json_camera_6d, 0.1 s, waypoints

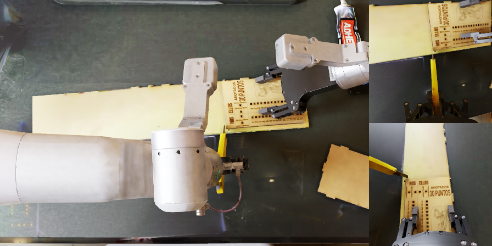R 142 -49 892, -71 23 66, -8 -97 25, 49. L 56 66 822, 24 6 97, 97 -7 -23, 10. Camera 871, 0 -26 -97
{"right": {"position": [0.142, -0.049, 0.892], "rotation": [-0.696, -0.125, -0.707, -0.077, -0.966, 0.246], "gripper": 0.049}, "left": {"position": [0.056, 0.066, 0.822], "rotation": [-0.056, -0.995, 0.077, 0.969, -0.073, -0.234], "gripper": 0.010}}

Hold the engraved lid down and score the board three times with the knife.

{"right": {"position": [0.143, -0.045, 0.896], "rotation": [-0.701, -0.130, -0.701, -0.077, -0.964, 0.256], "gripper": 0.050}, "left": {"position": [0.058, 0.072, 0.820], "rotation": [-0.056, -0.996, 0.075, 0.969, -0.073, -0.237], "gripper": 0.000}}
